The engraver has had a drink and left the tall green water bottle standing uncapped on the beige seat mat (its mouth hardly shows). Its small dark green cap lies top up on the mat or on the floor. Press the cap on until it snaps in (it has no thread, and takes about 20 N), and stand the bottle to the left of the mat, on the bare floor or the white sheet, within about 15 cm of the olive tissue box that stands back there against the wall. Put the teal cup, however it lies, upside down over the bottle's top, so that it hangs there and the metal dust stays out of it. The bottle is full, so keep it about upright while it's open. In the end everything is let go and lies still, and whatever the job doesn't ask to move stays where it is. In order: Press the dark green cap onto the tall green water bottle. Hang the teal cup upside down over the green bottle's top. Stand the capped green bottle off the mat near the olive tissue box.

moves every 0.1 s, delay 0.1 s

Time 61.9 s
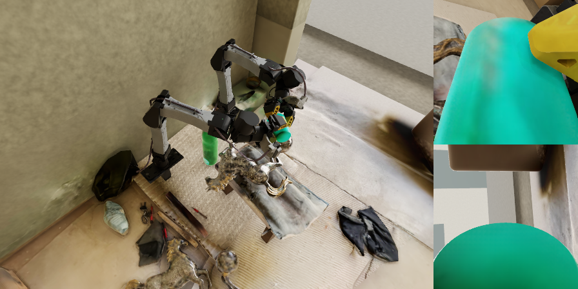C553 R563682398594524524478597487071 L560682406481529406428431493071

R509501501500501500460
R509501501500501500460
R509501501500501501460
R509501501 L501500500499500499523
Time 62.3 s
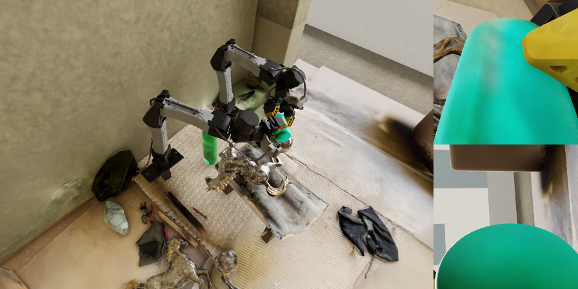C553 R563681398594524524479597487063 L560682406481530406428431493071

R509501501 L501500500499500499523
R509501501 L501500500500500500520
R509500501
R509500502
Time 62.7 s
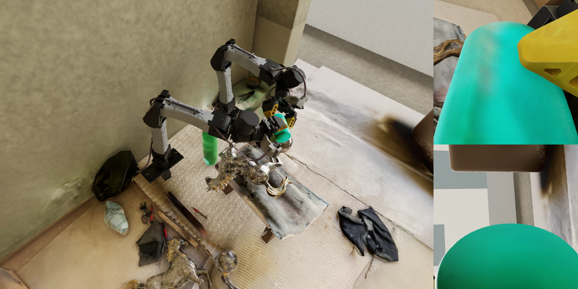C553 R563682398594524523478597487063 L560682406481529406428431493093

R509500502
R509499501 L500501512
R509499501 L500500523
R509499502 L499497535
R508499502 L498494542497502496500
R508498502 L495495539501500489500
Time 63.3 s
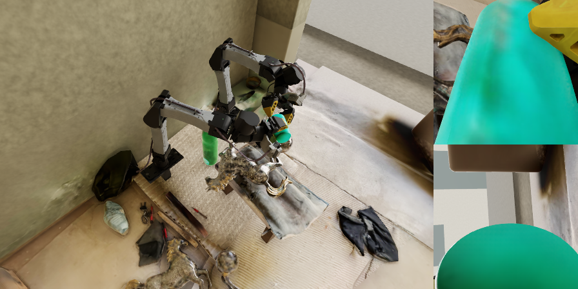C553 R563682398594525523478597487063 L560683414482532407432428488093

R508498502 L493495532506497481500
R508498502 L477501524515498477495
R508498502 L466510522525497476495
R508498502 L455521518531502477493
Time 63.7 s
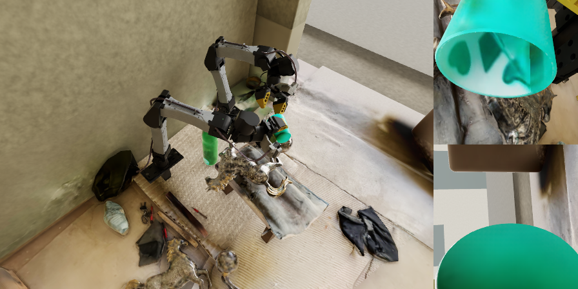C553 R563682398594525523478597487063 L552682425487543411426436480090

R507499501 L453528516533506479500
R504500500 L454533517532510479494
R502501499 L455534518531513479500
L456531520526517478495
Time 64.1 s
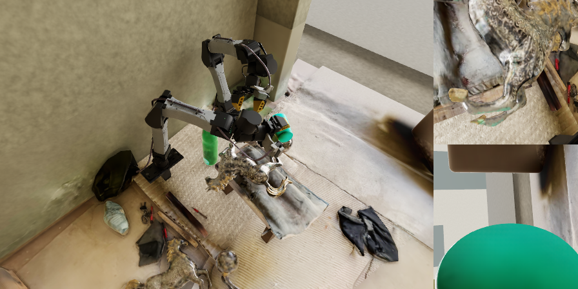C553 R565682398594525523478597487063 L529688430484571431413457476082

L457527521521519477500
L459524522515522477500
L460524523511523478500
L464526522509523480500
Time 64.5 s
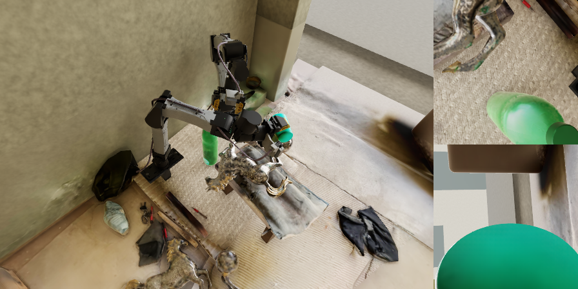C553 R565682398594525523478597487063 L506693437483586451402483505079

L465530522508523482500
L476528516506518484500
L484524512505513487500
L497518506504505490500
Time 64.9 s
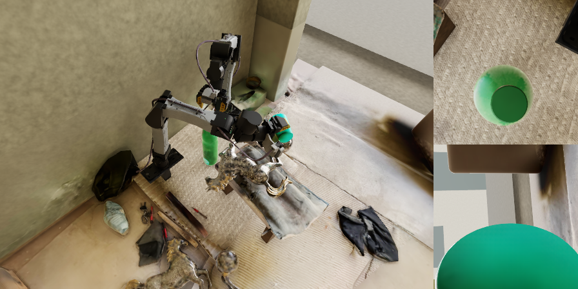C553 R565682398594525523477597488063 L494697443481589459405494531079

L503515502503500493500
L506515501504498494500
L506514501504498495500
L505514501504498496500
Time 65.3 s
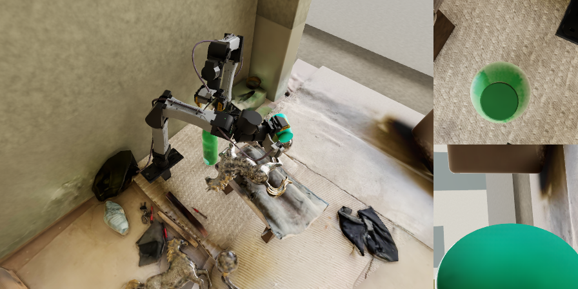C553 R565682398594525523477597488063 L492698444483590459406498535079

L505514501504498496500
L505514501504498496500
L505514500504498496500
L505514501504498496500
L505514501504498496500
L505514501504498496500
L504514500504498496500
L504514500504498496500
L503510500503498497500
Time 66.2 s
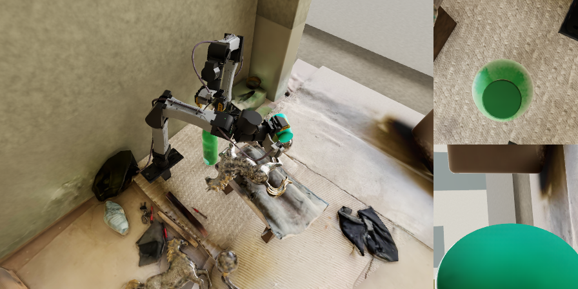C553 R565682398594525523477597488063 L493699444484590460406499534079

L503509500503499498500
L503509500503499498500
L503509500503499498500
L502509500503499498500
L502509500503499498500
L503509500503499498500
L503509500503499498500
L502509500503499498500
L502509500503499498500
L503509500503499498500
L502514498503499498493
L502518496503499498493
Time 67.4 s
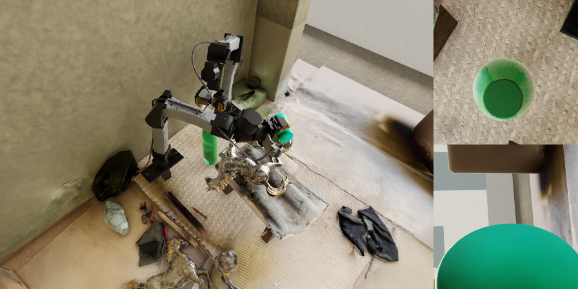C553 R565682398594525523477597488063 L493700444485590460406499534077

L501524493502499498485
L501525492502499498488
L502521494502499498494
L502518495502499498493
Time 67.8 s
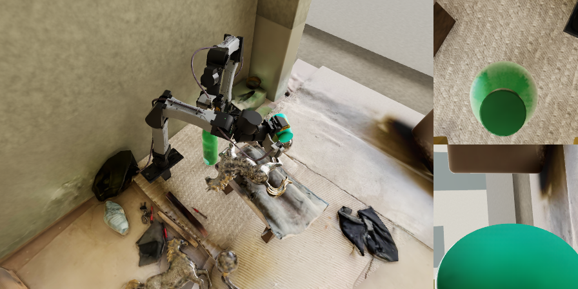C553 R565682398594525523477597488063 L492705442485591461406499534061

L502517495501499498493
L502517495
L502516496
L502513497
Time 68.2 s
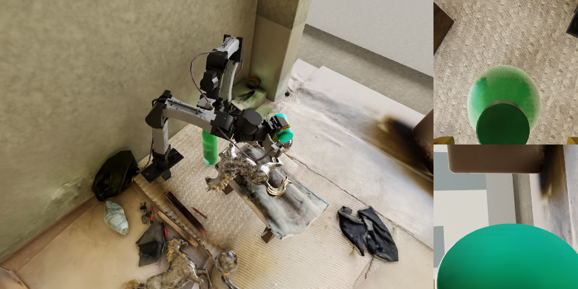C553 R565682398594525523477597488063 L492708441485591461406499534054

L503513497
L503514496
L502515496
L502512498
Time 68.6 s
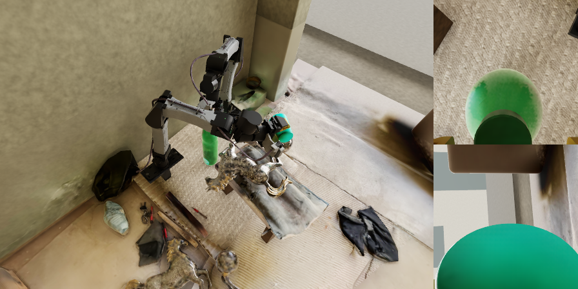C553 R565682398594525523477597488063 L491710440485591461406499534054

L503510499
L503508499
L503508499
L503507499
L503507499
L503507499
L503507499
L503507499
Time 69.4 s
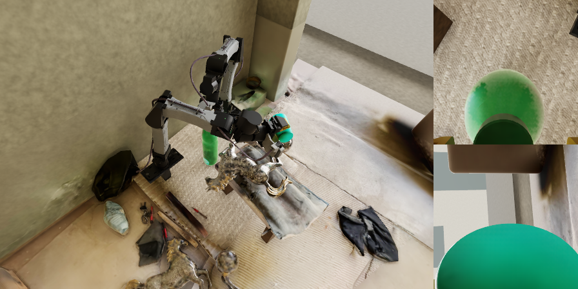C553 R565682398594525523477597488063 L492711440485591461406499534054

L503506499
L502504499
L501503499
L501502499
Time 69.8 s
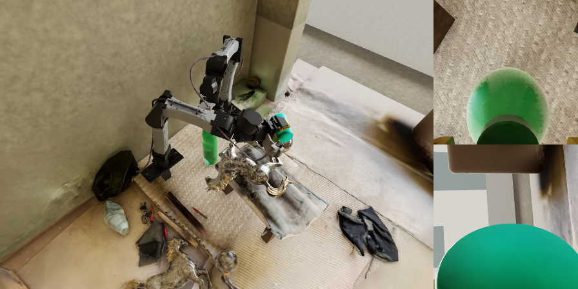C553 R565682398594525523477597488063 L492713440487591461406500533054

L501502499
L501502499
L501502499
L500502500
L500502500
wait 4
L501501499501500500460
L500501499501500500460
L500501499501501500467
L500501500501501500472
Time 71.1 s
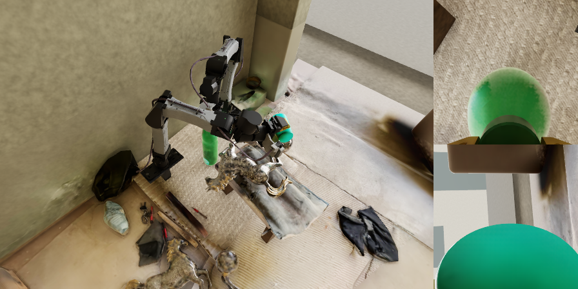C553 R565682398594525523477597488063 L492713440487591461406500533029

L499501500501501500472
L499501500501501500472
L499495500
L499489500
L499482499
L499476499499501501490
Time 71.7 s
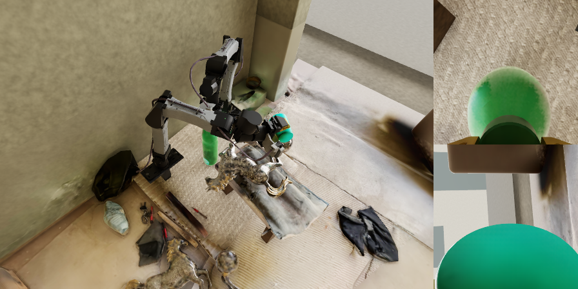C553 R565682398594525523477597488063 L492713440488592463406500533029

L499470499497501501490
L499466498495501502490
L498467494492500503490
L496468490489501504490
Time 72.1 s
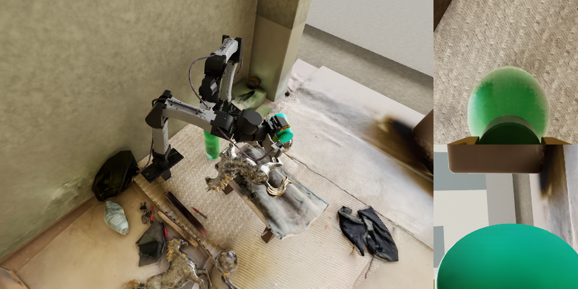C553 R565682398594525523477597488063 L493712442490595471406501533029

L496469489489501504490
L496471490490501504490
L496472491490501504490
L497472491490501504490
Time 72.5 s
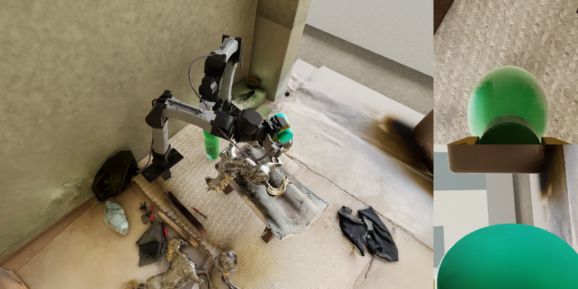C553 R565682398594525523477597488063 L493711442490595470406501533029

L497473492490501504490
L497472492490501504490
L497473492490501504490
L497473492490501504490
L497473492490501504490
L497473492490501504490
L497473492490501504490
L497475493491501503490
L498480495492501502490
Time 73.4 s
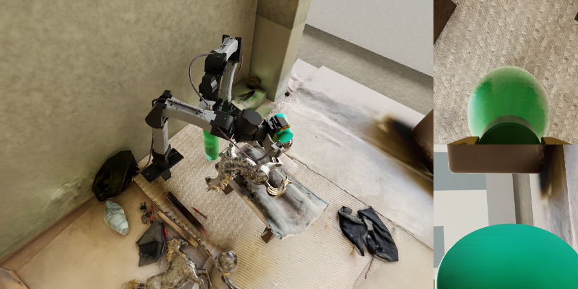C553 R565682398594525523477597488063 L493708441489594467405501533029

L499488497495501502490
L499492499497501501490
L499492499497501501490
L499492499497501501490
L499492499497501501490
L499492499497501501490
L499492499497501501490
L499492499497501501490
L499493499497500501490
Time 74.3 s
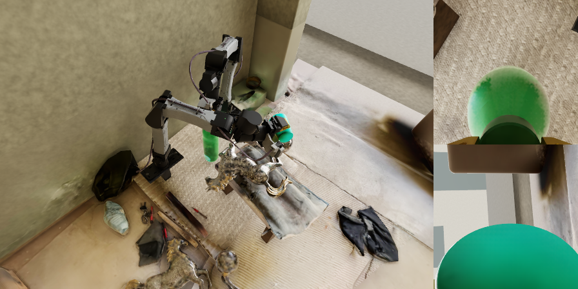C553 R565682398594525523477597488063 L493706440488592463406501533029

L499495500
L499497501
L499498500
L499498500
L499498500
L499498500
L499498500
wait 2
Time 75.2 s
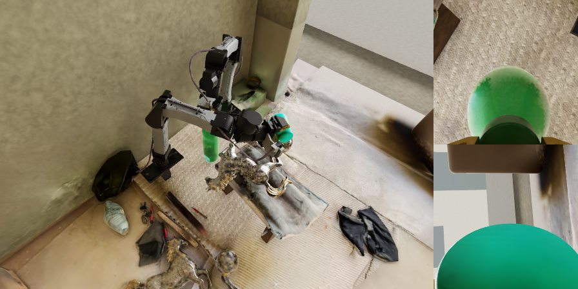C553 R565682398594525523477597488063 L493705440488592462406501533029

hold
hold
hold
L501499500500497500490
L502499500500494500490
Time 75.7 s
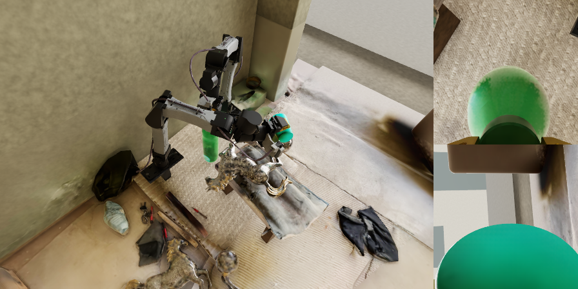C553 R565682398594525523477597488063 L493705440488592462405500532029

L510498502500491500490
L519497504500488500490
L527495506500484499490
L533495508500479498490
